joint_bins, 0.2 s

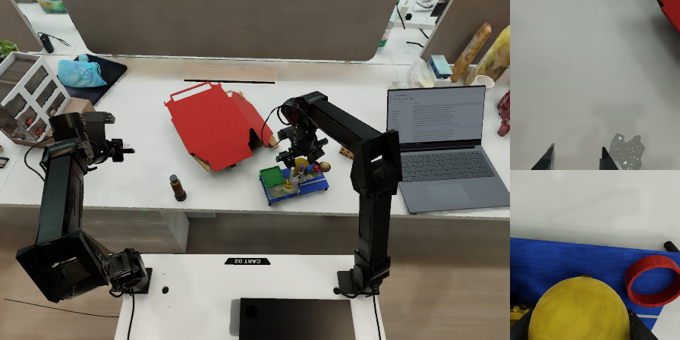R joints 25 116 96 -74 1 1, 333 -151 70, -10 -5 -99, 40 -92 1, 59. L joints 22 68 56 -39 15 17, 319 387 173, 64 -1 -77, -1 -100 1, 30. Camera -177 4 869, 53 -1 -85, 0 -100 2

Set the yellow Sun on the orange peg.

128 129 125 132 128 128 149 128 128 128 128 128 128 86
